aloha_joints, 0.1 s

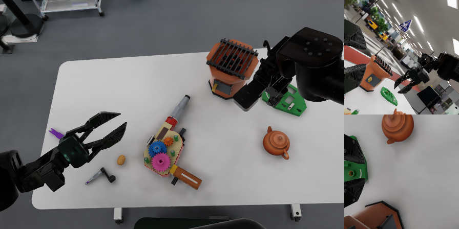R joints -93 -40 109 -84 6 6 69, 548 -219 117, 12 -10 -99, 74 67 2, 27. L joints -59 81 -99 -97 10 -49 18, 426 198 239, 59 -81 1, -58 -43 -69, 28. Camera 155 -3 854, 42 9 -90, 3 -100 -9
[-1.028, 1.407, -1.728, -1.694, 0.177, -0.862, 0.315, 0.30, -1.623, -0.693, 1.897, -1.470, 0.108, 0.098, 1.197, 0.29]

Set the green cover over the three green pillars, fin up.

[-1.028, 1.407, -1.728, -1.694, 0.177, -0.862, 0.315, 0.30, -1.626, -0.694, 1.915, -1.390, 0.137, 0.015, 1.179, 0.28]
